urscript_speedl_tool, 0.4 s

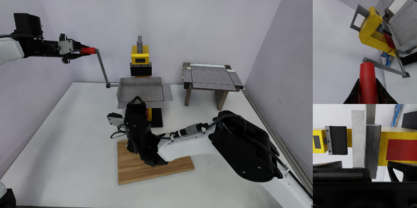R -67 424 462, -5 1 100, 3 100 -1, 84. L -277 258 613, 83 26 49, 3 87 -49, 25. Camera 589, 1 66 75, 100 -1 0

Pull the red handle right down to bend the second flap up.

speedl(in_tool([-0.003, -0.001, 0.001, 0.00, 0.00, 0.01]), a=5) # right
rq_move(39) # right
speedl(in_tool([0.004, -0.002, -0.001, 0.01, 0.01, 0.01]), a=5) # left
rq_move(255) # left
